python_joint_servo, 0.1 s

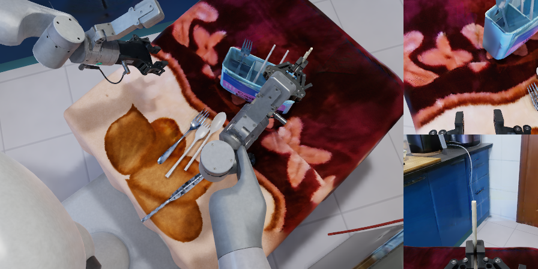R joints 50 27 -85 -89 59 -16 -52, 594 -11 281, 98 21 -4, 21 -98 -5, 3. L joints -26 70 59 -125 -87 24 42, 409 224 170, 66 -13 -74, -20 -98 0, 32. Camera 218 -186 1020, 18 23 -96, 79 -61 0
right.servo_j([0.870, 0.476, -1.478, -1.545, 1.022, -0.275, -0.903])
right.gripper.move(0.003)
left.servo_j([-0.461, 1.219, 1.028, -2.173, -1.527, 0.419, 0.734])
left.gripper.move(0.032)

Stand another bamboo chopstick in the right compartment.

right.servo_j([0.837, 0.401, -1.496, -1.367, 0.973, -0.390, -0.842])
right.gripper.move(0.000)
left.gripper.move(0.033)
